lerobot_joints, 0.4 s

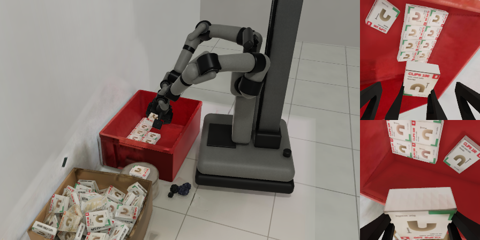R joints -94 19 -111 -91 -113 -23 -5, 444 -16 264, 45 23 -87, -89 18 -41, 57. L joints -105 33 -120 -99 -123 -9 6, 419 82 316, 41 -32 -85, 91 6 41, 85. Camera 93 1577 1354, 11 -82 -56, -99 -13 0
{"right_j1.pos": -93.8, "right_j2.pos": 19.1, "right_j3.pos": -111.5, "right_j4.pos": -91.2, "right_j5.pos": -112.8, "right_j6.pos": -23.3, "right_j7.pos": -4.7, "right_grip.pos": 64, "left_j1.pos": -105.0, "left_j2.pos": 33.0, "left_j3.pos": -119.9, "left_j4.pos": -99.0, "left_j5.pos": -122.6, "left_j6.pos": -9.2, "left_j7.pos": 5.8, "left_grip.pos": 94}

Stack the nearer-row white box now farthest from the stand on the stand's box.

{"right_j1.pos": -95.9, "right_j2.pos": 18.3, "right_j3.pos": -112.2, "right_j4.pos": -91.6, "right_j5.pos": -117.8, "right_j6.pos": -20.4, "right_j7.pos": -1.4, "right_grip.pos": 49, "left_j1.pos": -105.7, "left_j2.pos": 31.5, "left_j3.pos": -120.9, "left_j4.pos": -98.3, "left_j5.pos": -122.9, "left_j6.pos": -7.3, "left_j7.pos": 5.8, "left_grip.pos": 96}
